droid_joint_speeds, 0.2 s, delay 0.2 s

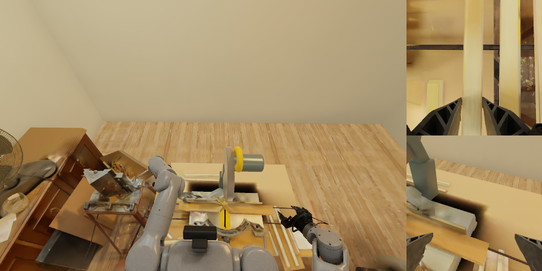R joints 14 57 -8 -127 53 33 49, 249 -419 299, 76 25 -60, 33 -94 2, 78. L joints -7 -102 132 -62 16 -52 65, 420 259 80, -31 -16 -94, -3 99 -15, 19. Camera -80 -26 1239, 66 4 -75, 3 -100 -2

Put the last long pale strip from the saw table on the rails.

[0.00, 0.00, 0.00, 0.00, 0.00, 0.00, 0.00, 0.00, 0.04, -0.01, 0.01, 0.02, -0.07, -0.04, -0.06, 1.00]
